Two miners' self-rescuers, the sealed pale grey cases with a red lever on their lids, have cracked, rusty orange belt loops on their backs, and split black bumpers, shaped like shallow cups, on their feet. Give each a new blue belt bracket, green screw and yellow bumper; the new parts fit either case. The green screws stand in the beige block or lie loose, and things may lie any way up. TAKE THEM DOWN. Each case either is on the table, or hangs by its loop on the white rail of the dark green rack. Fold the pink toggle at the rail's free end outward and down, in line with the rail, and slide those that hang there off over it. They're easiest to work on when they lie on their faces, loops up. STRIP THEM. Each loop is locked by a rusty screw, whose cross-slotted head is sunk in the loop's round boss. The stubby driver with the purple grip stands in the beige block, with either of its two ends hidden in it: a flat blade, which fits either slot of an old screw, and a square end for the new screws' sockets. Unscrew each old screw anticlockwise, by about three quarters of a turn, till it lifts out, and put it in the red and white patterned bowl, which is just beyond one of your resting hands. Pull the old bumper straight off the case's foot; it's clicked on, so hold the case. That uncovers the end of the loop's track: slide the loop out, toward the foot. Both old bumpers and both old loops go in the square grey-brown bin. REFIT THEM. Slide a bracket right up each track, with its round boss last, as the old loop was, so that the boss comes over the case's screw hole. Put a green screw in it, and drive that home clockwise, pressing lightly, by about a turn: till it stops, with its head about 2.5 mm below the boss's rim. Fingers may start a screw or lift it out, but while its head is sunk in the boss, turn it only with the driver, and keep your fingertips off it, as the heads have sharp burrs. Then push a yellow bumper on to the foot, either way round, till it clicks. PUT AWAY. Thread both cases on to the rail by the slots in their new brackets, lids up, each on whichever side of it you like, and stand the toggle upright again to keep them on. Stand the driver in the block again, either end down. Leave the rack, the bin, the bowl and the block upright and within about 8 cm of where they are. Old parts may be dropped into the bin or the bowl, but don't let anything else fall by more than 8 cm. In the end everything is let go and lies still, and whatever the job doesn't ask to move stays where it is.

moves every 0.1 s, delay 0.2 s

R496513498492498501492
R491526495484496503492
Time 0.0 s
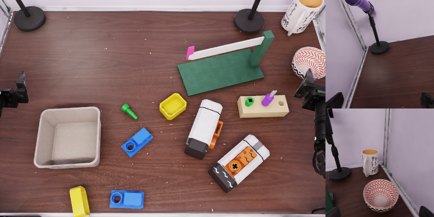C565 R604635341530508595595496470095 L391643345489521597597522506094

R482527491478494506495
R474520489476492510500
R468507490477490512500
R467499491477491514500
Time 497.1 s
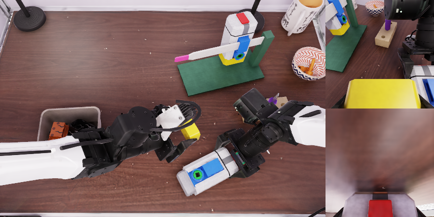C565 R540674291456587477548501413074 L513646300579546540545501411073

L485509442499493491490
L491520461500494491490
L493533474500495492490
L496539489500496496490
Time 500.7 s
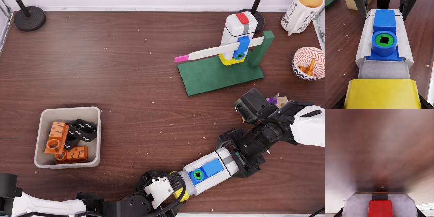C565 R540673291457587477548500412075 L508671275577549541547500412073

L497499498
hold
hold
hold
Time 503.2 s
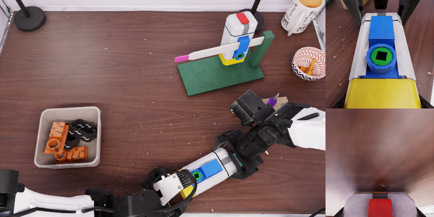C565 R539674291460589479548501413074 L513670277576552540546501411073

R499501497497500503490 L503499500500499497490
R499501497497500503490 L503499500
R499501497497500503490 L503499500
R499501497497500503490 L503499500
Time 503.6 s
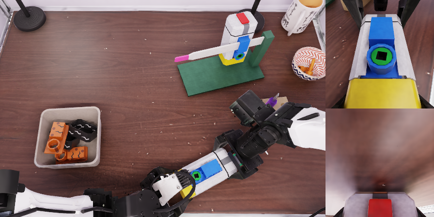C565 R539673291459589479548501413074 L513670277577550540546500411073

R499501497497500503490 L503500500
R498501496497500502490 L503501500
R498502496 L502501500
R498502496 L502502499
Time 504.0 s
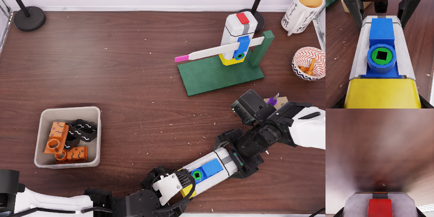C565 R539673291458588478548501413074 L513669277577549540546500411073

R498501496 L502501499
R497501496
R497500497
R498500497
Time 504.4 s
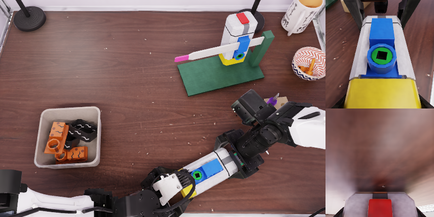C565 R539674291458588478548501412074 L513670277577549540546500411073

R498500497
R498500498 L502499499
R499500498 L502498499
L502499499
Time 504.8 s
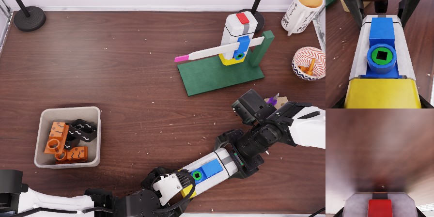C565 R539674291457588477548501412074 L513670277577549540546500411073

L502498500
L502498500
L501498500
L501498500500500499522
L501498500500500499522
L501498500500500499521
R503501503502500498490 L497503500
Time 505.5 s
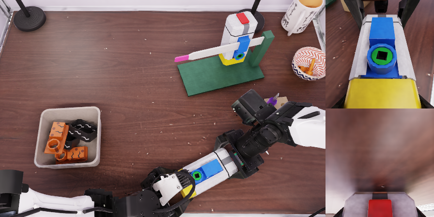C565 R538673290455586475548499412074 L514669277578547540546498411092

R505502505504499496490 L490504498500499504500
R506502505504499496490 L483503496500499505500
R507501503503499496490 L471499490500500507500
R508501501502499495490 L459496486500500509500
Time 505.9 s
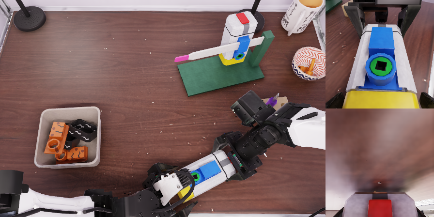C565 R537673289454585474547499412074 L514668276579546540546497411093

R510493498501499494490 L453487488502503512500
R512485496500499493490 L453482492503505515500
R513469495500497492490 L458468506505511517500
R512453495502496492490 L462457515507516518500
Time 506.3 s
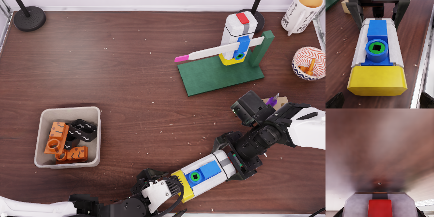C565 R538673289456585473547497412074 L505662272579549538544498410093

R504431504509492494490 L465454531512522516500
R501417509514488495490 L471453541516526512500
R496411517520484495490 L470471552521530511500
R494413522524482495490 L467487557524533510500
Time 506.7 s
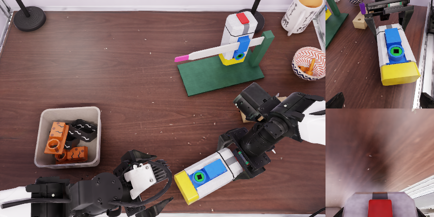C565 R538657289460588475551498414074 L498641282581548534534509407093

R489426531532478494490 L463498563527533508500
R483436539539475493490 L463499564529533505500
R473454551548471490490 L466499565531532502500
R465467561554469488490 L467498566533530500500
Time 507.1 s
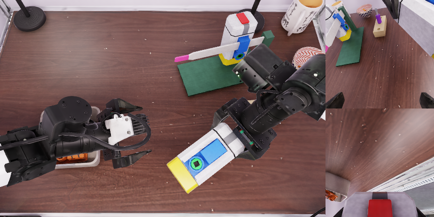C565 R530631297462592492566522428074 L486636309583546531517532407093

R459477568559468485490 L468494568537528497500
R454477574564469485490 L468491571541525494500
R449472578566471485490 L469506567540521494500
R447465579567474485490 L470522562537517495500
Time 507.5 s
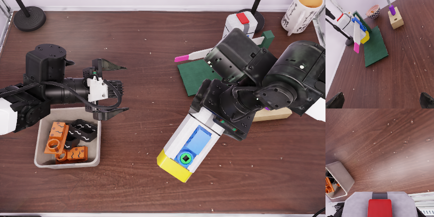C565 R518628308470593520588535468074 L473637337588538529501558418093

R445458580567479485490 L477536545527514497500
R445451581568483486490 L483541532519511498500
R446457578564489486490 L492526514511509498500
R447462575562493487490 L496512504505506499500
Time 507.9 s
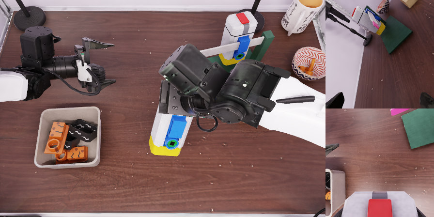C565 R502630322472581551596524515074 L464649357591529530497576435093

R459470570549498491490 L497501498503505499500
R471474565538501495490 L497497497501504499500
R486467562527505501490 L497499496500503500500
R494459560522507505490 L497501496499503500500
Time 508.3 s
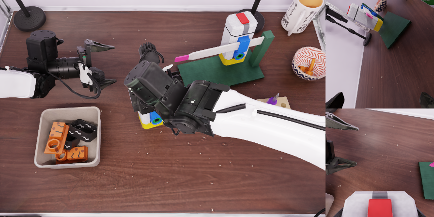C565 R487640335472566570593500537074 L464652359592527529496580440093

R501453564519510508490 L496502496499503500500
R503453565518510508490 L496502496499503500500
R501458563516509508490 L497502496
R499463559515508507490 L497503497
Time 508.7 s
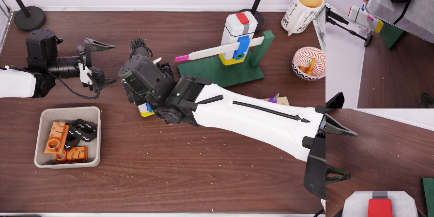C565 R485642347473562573593496537074 L464652359593526527495580441093

R499464554515507506490 L496503499
R501463551515507506490 L495503500498499500500
R504460543515508506490 L496502501
R505457538515508506490 L496502501
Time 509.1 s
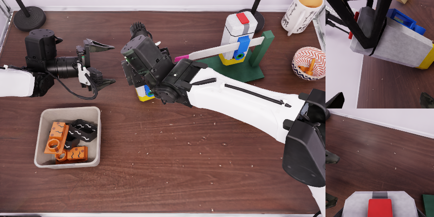C565 R483644358473561574593497536074 L463652358593526526494580440093

R506457530514508505490 L497502500
R506457525514508505490 L498502500
R506457522514508505490 L499502500
R506457522514508505490 L500502499
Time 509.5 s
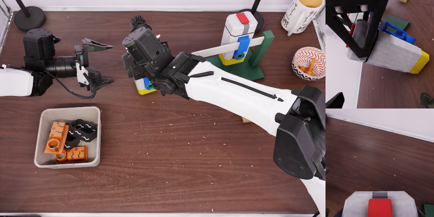C565 R483644362473560575593498536074 L462652359593526526495580440093

R506457522514508505490 L500502499
R506457522514508505490 L500502499
R507459521514508505490 L500502499
R509467519512509504490 L500502499
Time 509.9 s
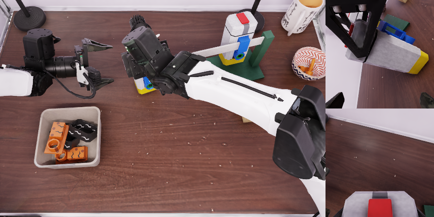C565 R482642363472559576593498536074 L462652359593526526495580440093

R509475515510508503490 L500502499
R507481509507506502490 L500502499
R504485505505504501490 L500502499
R502489501503502501490
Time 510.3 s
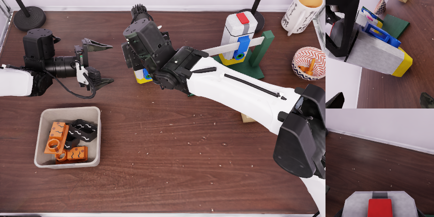C565 R484636367474552581595498531074 L462652359593526526495580440093

R500491499 L500502500
R499494498 L499502500
R499495498 L499502500
R499495497
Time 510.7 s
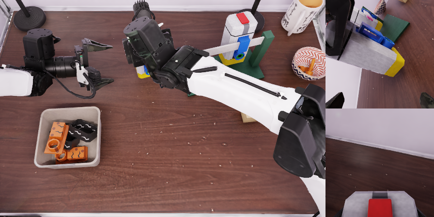C565 R485635368477550583596497529074 L462652359593526526495580440093

R499495498 L500502499
R499496498
R499496498
R499496498
R499496498
R500496499
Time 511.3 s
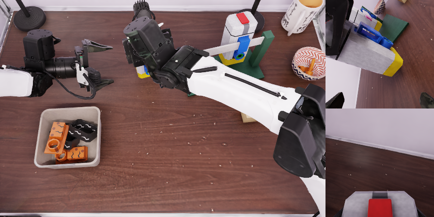C565 R485635368477550583596497529074 L462652358593526526494579439093

R500496499
R500496499
R500497499
R500499499
hold
R499503499
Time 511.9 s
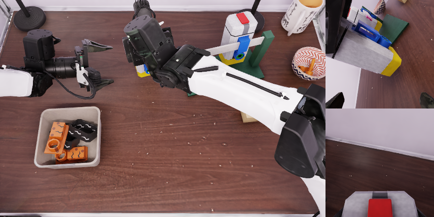C565 R485633368476549584596498529074 L462652358593526526495579439093

R499504499
R499503499
R499503500
R500502500
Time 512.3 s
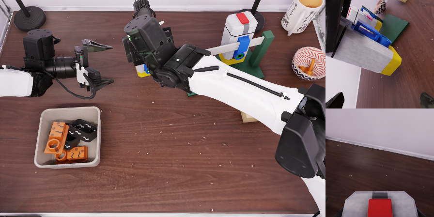C565 R485633368476550583596498529074 L462652358593526526495580440093

R500502500
R500502500
R500502500
R500501500501500501490
R500499500
R504498500502499502490
R508497499503498503490
R512498498503498503490
R515498498503498502490
R517498502503499502490
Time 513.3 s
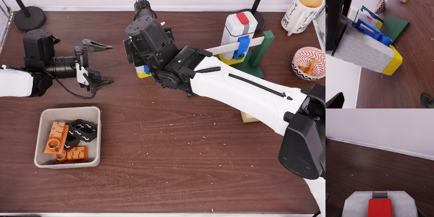C565 R486633366474549583595499531074 L462652358593526526495580440093

R518501503
R518504503
R516506502501500499490
R513507502
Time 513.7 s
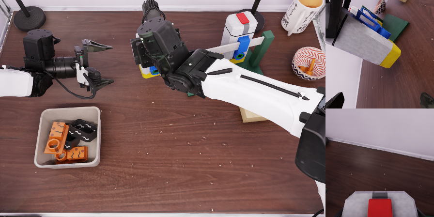C565 R490632366473547584595500531074 L462652358593526526495580440093

R511507503500500499490
R510507503500501499490
R510507504
R510508503
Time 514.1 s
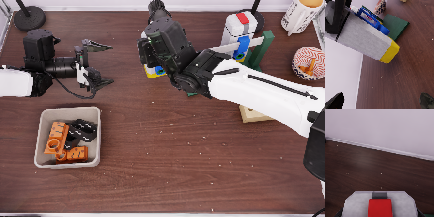C565 R493632366473548584595500531074 L462652358593526526495580440093

R511508503
R510508503
R508507503
R506506503
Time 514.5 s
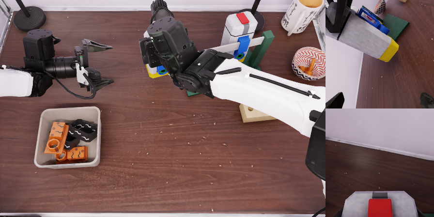C565 R495632366474548584595499530074 L462652358593526526495580440093

R505506502
R505506502
R505506502
R504506502
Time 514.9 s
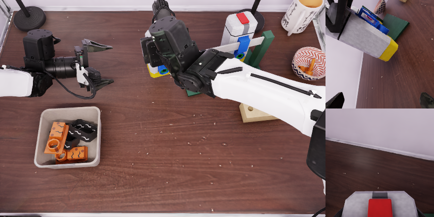C565 R495632367474548584595499530074 L462652358593526526495580440093

R503504502
hold
hold
hold
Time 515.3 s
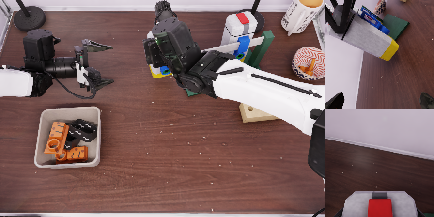C565 R497634367474548584595499530074 L462652358593526526495580440093

hold
hold
hold
hold
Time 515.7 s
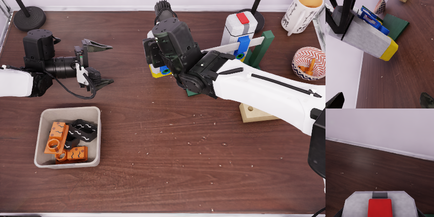C565 R496634367474548584595499530074 L462652358593526526495580440093

R500501499500501499490
R501501499
R502501499
R503500500
R504500500
R504500500
R504499500
R504499501
R503499501
R503499501
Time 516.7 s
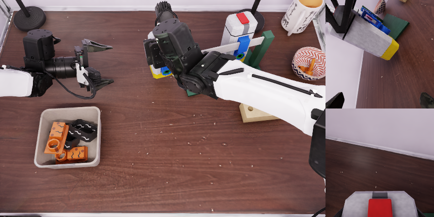C565 R497634367474548584595499530074 L462652358593526526495580440093

R503499501
R503499502
R502499502
R502499502
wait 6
R502499501
R502499501500501500490
R502499502
R502499502
R502499501
hold
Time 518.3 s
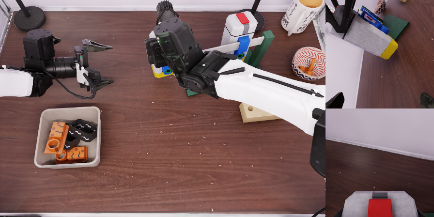C565 R498634368475548584596498529074 L462652358593526526495580440093

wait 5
R502499500
R503500501
R503500501
R503502500499501500490
R501504499
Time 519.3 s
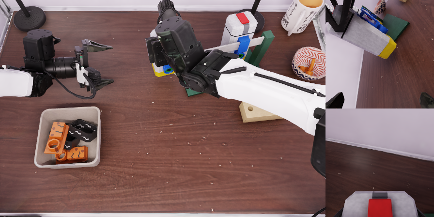C565 R499633368476547585596498529074 L462652358593526526495580440093

R500504498
R500505498
R499504498
R499505498
R499504498
R499504499
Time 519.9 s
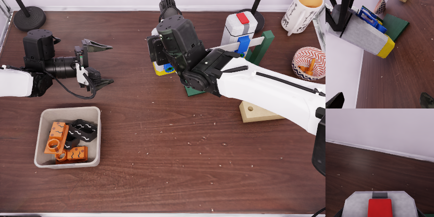C565 R499633368476547585596498528074 L462652358593526526495580440093

R499503499
R499503499
R499502499
R499502500
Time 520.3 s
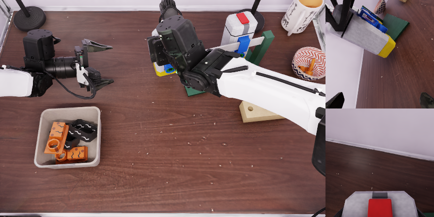C565 R499633368476548585596498528074 L462652358593526526495580440093

R500502500
R500502500
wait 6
R500502500
R500502500
R502502501
R503503501
R503503501
R503502501
R502500501
R501498501
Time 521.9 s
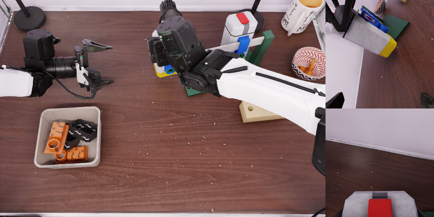C565 R500634368477549584596498528074 L462652358593526526495580440093

R501498501
R501498502
R501498502
R501498501
R501498501
R501497501
R500496501
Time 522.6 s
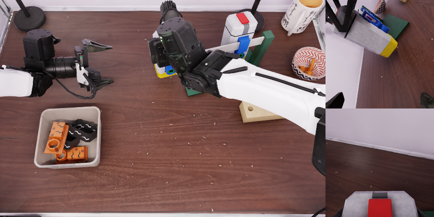C565 R500635368477549584596498528074 L462652358593526526495580440093

R499496500
R499496500
R498496500
R498496499
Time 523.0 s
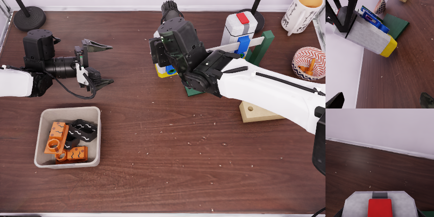C565 R501635369477549584596498527074 L462652358593526526495579440093

R499496500
R500496500500500500490
R502497501
R505498502
R507499502500501499490
R509499503500502499490
R509501502
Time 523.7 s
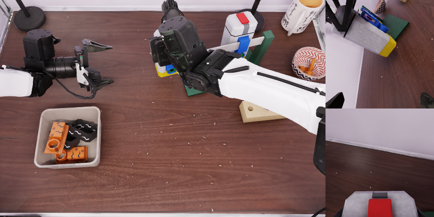C565 R501633369477548585596498527074 L462652358593526526495579440093

R509503502
R509505502499502498490
R509504502
R507503502
